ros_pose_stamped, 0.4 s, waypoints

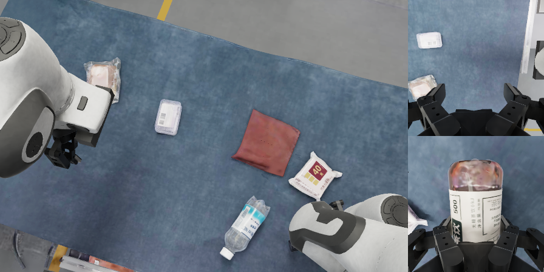R 316 -328 35, 0 2 -100, -88 -48 -1, 63. L 329 240 323, 1 -1 -100, -100 1 -1, 85. Camera 147 -40 1019, 32 8 -94, 25 -97 0
right_pose: {position: {x: 0.3164, y: -0.3279, z: 0.0346}, orientation: {x: -0.861, y: 0.508, z: 0.006, w: 0.007}}
right_gripper: {position: 0.0628}
left_pose: {position: {x: 0.3290, y: 0.2399, z: 0.3227}, orientation: {x: 0.703, y: -0.711, z: 0.007, w: 0.001}}
left_gripper: {position: 0.0849}

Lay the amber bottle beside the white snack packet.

right_pose: {position: {x: 0.3213, y: -0.3331, z: 0.0295}, orientation: {x: -0.862, y: 0.507, z: 0.001, w: 0.001}}
right_gripper: {position: 0.0849}
